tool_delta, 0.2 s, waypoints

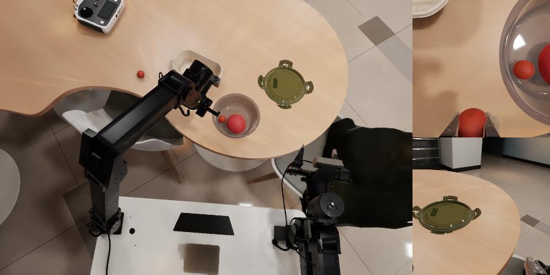R 347 762 199, 19 11 98, 98 -3 -18, 88. L -9 809 369, 21 95 22, 81 -5 -58, 19. Camera 915, 1 95 30, 100 -2 0

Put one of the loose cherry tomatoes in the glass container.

L533552509490503505498
